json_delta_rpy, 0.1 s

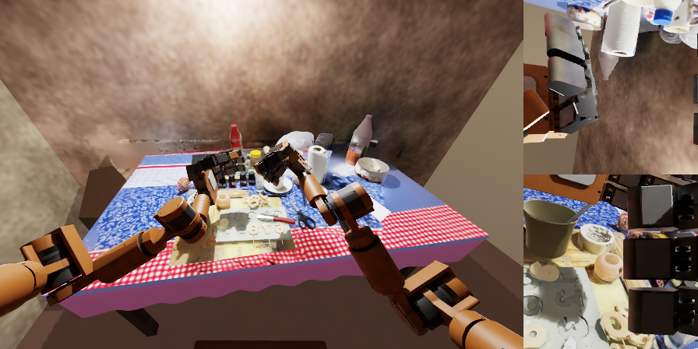R 627 7 269, -20 82 -53, -67 28 68, 20, tips -136 -59 125, -121 -83 121, -98 -109 119, -76 -134 106. L 660 94 302, 4 -94 33, 67 -22 -71, 91, tips -132 48 138, -181 150 125, -158 180 123, -131 205 111. Base. Camera 82 -1 637, 82 0 -57, 0 -100 1

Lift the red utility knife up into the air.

{"right": {"position": {"x": -1.1, "y": -0.8, "z": -2.8}, "rotation": {"roll": -0.6, "pitch": -0.4, "yaw": 0.6}, "grip": 0.26, "thumb": {"thumb_x": 0.3, "thumb_y": 2.3, "thumb_z": 2.4}, "index": {"index_x": -9.4, "index_y": -8.3, "index_z": 4.3}, "middle": {"middle_x": -9.1, "middle_y": -8.6, "middle_z": 4.5}, "ring": {"ring_x": -8.6, "ring_y": -8.7, "ring_z": 4.4}}, "left": {"grip": 0.74}}
